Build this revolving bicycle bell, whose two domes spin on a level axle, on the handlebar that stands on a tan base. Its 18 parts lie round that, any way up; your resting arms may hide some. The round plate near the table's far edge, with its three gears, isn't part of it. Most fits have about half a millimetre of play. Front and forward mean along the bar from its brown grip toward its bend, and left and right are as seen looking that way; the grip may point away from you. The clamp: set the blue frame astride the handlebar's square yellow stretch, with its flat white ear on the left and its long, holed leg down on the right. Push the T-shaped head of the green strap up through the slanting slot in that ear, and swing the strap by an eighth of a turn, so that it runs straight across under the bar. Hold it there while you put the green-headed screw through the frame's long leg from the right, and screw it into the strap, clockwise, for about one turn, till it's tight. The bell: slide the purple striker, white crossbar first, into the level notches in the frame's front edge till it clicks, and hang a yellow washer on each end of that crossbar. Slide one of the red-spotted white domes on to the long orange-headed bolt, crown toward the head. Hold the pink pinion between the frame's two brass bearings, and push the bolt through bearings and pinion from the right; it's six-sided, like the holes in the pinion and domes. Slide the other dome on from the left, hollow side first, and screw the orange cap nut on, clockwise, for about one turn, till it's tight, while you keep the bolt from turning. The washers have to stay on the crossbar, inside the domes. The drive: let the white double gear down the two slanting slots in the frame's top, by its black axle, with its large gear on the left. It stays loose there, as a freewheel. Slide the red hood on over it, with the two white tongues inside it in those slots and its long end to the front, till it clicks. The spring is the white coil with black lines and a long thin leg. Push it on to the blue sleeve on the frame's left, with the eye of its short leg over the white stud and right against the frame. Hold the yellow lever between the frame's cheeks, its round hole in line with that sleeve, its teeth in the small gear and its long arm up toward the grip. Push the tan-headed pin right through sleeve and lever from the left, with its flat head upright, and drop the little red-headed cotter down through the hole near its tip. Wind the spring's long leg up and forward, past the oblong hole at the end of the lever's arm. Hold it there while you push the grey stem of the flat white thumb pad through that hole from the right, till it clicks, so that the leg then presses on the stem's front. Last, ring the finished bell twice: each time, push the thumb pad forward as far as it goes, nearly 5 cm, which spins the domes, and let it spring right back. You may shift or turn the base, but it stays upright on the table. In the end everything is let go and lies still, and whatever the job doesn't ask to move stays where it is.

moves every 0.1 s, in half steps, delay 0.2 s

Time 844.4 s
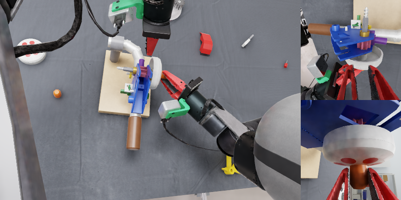C566 R539629316435519573501404526020 L527607318507596472505528596016

R496498498
R496498498
R496498498
R496498498
R496498498
R496498498
R496498498
R496498498
L491512515502494496500
R496498498 L460546553505476484500
L404596599512456475500
L322648629518436475500
L246682620521428484500
L317622563512452495500
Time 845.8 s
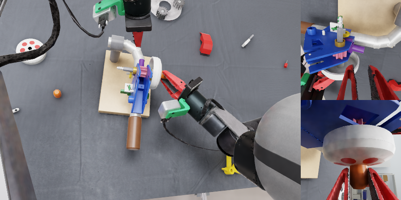C566 R539629316435519573501404526020 L513622335527595484486520597016

L291624531512454505500
L260630522523456510500
L305604500511466511500
L316588468505470514500
